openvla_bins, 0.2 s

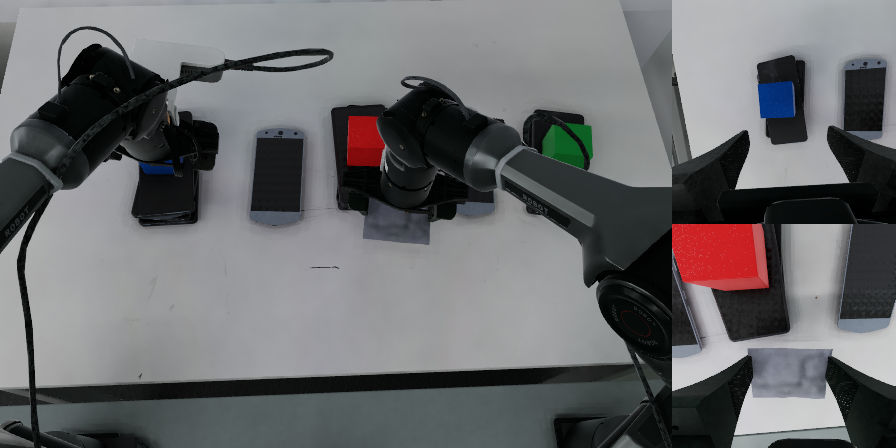R 80 -18 737, 0 34 94, 99 10 -3, 81. L -212 -84 692, -16 13 98, 99 7 15, 93. Camera 728, 1 -40 -92

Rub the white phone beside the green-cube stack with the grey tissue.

118 136 125 128 128 128 210 122 117 129 126 137 127 255
